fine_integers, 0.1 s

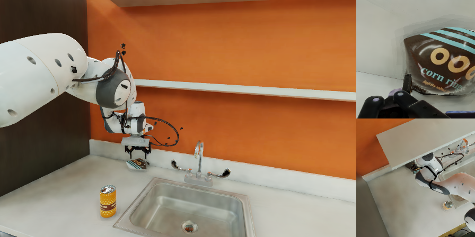R 798 91 70, 24 7 -97, -30 95 0, 80. Camera -82 -369 493, 95 26 -18, 27 -96 6
79767,9092,7019,-4338,28547,527,8019

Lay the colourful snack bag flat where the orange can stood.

81020,10162,5655,-5215,28411,650,7954
